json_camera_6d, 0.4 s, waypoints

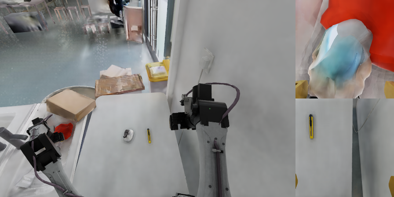R 165 107 588, -2 29 96, 100 -4 4, 94. L -643 304 936, -20 59 79, 86 -28 43, 75. Camera 815, -1 -71 -71
{"right": {"position": [0.165, 0.107, 0.588], "rotation": [-0.051, -0.955, 0.293, 0.998, -0.042, 0.038], "gripper": 0.094}, "left": {"position": [-0.643, 0.304, 0.936], "rotation": [-0.475, -0.758, 0.447, 0.857, -0.285, 0.428], "gripper": 0.075}}

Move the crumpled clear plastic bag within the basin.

{"right": {"position": [0.165, 0.106, 0.588], "rotation": [-0.052, -0.955, 0.292, 0.998, -0.042, 0.038], "gripper": 0.094}, "left": {"position": [-0.648, 0.313, 0.938], "rotation": [-0.486, -0.754, 0.443, 0.848, -0.283, 0.449], "gripper": 0.067}}
